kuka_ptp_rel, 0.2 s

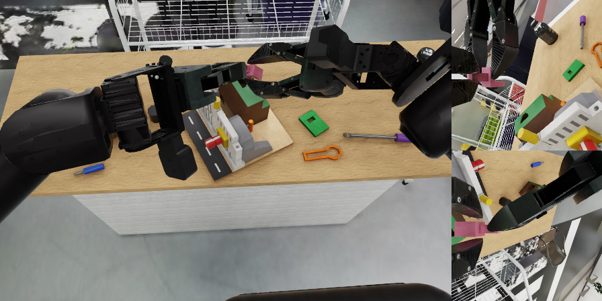R joints -47 -42 40 -116 -22 43 41, 550 -17 329, 44 75 -49, 87 -23 43, 31. L joints -54 47 -48 -114 -62 -33 -39, 545 9 347, 63 -64 -44, 43 76 -50, 10. Camera 136 55 827, 45 -2 -89, -5 -100 0

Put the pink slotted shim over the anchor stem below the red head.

R: PTP_REL {A1 0.07, A2 -0.06, A3 -0.03, A4 0.01, A5 -0.01, A6 -0.28, A7 0.01}
R: GRIP(33.3)
L: PTP_REL {A1 0.02, A2 0.08, A3 0.01, A4 -0.03, A5 0.00, A6 0.01, A7 0.04}
L: GRIP(0.0)
